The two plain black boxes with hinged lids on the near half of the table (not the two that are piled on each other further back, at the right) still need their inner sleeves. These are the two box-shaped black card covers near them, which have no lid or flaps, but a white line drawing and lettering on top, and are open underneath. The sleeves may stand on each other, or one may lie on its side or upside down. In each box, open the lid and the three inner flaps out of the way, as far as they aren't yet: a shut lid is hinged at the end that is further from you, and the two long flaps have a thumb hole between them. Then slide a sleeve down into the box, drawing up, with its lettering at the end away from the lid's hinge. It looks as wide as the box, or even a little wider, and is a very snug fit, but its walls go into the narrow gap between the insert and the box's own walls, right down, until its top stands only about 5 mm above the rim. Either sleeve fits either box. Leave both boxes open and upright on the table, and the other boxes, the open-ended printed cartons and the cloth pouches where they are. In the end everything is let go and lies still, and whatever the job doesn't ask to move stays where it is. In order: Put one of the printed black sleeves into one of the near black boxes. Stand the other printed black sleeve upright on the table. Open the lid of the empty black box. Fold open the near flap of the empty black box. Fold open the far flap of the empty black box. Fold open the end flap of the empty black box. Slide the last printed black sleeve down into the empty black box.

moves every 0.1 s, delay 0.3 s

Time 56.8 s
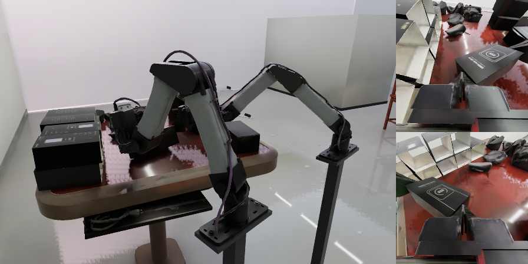C522 R467603514403519514517515597000 L440601484477523594596489526000

R508498488 L510504489
R508499488 L510505489
R509499488 L510505489
R509498489500502499500 L510505489
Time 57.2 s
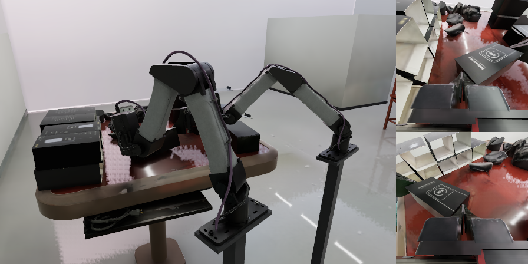C522 R468604513402517513516515598000 L442602482477522595596489526000

R507495490 L509503491
R505492493 L507500493
R503489495 L506498495
R503489496 L506498495
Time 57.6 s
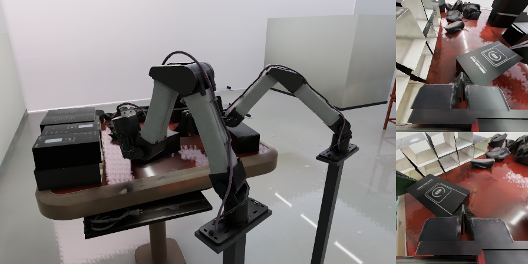C522 R470607511402518512515515598000 L443604480477523594596489526000

R503488496 L506498495
R503488496 L506498495
R502488497 L505497496
R500488498 L503497498
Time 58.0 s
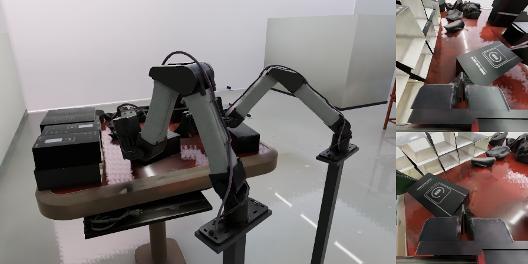C522 R470607510403519513516515598000 L443604480477523594596489526000

R499488500 L501497500
R499490500
R499492500
R498494500
